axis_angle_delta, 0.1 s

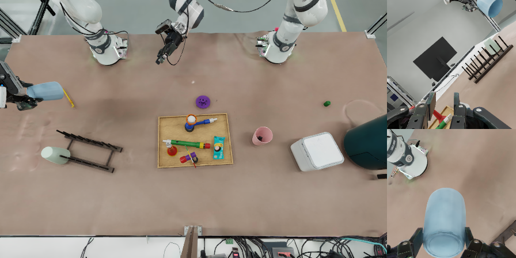R 448 -620 308, -48 5 -88, 76 51 -39, 60. L 206 -154 204, 90 -44 -3, -34 -66 -67, 27. Camera 829 28 933, -34 -2 -94, 0 100 -2

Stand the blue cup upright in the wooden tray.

right position: -2.8 4.5 0.8; rotation: 0.85 0.35 0.38 8.1; gripper: 1.9
left position: 0.5 -1.8 0.4; rotation: -0.25 -0.58 -0.77 2.5; gripper: 2.6
